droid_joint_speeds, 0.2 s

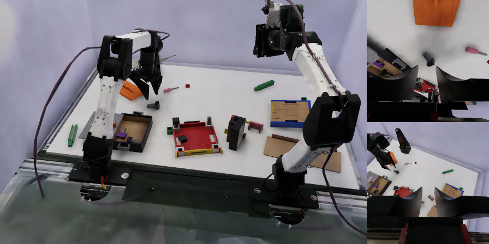R joints 15 66 79 -36 -9 -4, 329 -191 346, 84 39 -37, 43 -90 1, 34. L joints -10 128 113 -75 -8 -68, 413 222 69, 2 16 -99, 85 -53 -6, 50. Camera -714 -79 863, 77 11 -63, 14 -99 0

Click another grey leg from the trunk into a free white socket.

[0.00, 0.00, 0.00, 0.00, 0.00, 0.00, 0.62, -0.04, 0.12, 0.20, -0.09, 0.03, 0.66, 0.45]
